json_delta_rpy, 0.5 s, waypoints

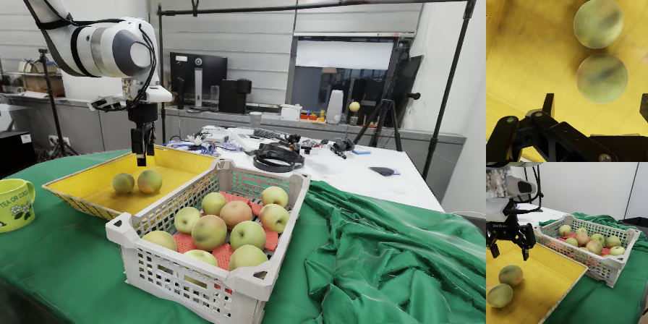R 557 201 119, -2 1 -100, 85 53 -1, 87. Camera 93 -297 357, 86 38 -34, 42 -91 5

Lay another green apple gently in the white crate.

{"arm": {"position": {"x": 14.2, "y": 10.3, "z": -22.4}, "rotation": {"roll": -0.7, "pitch": -1.1, "yaw": -1.4}}}
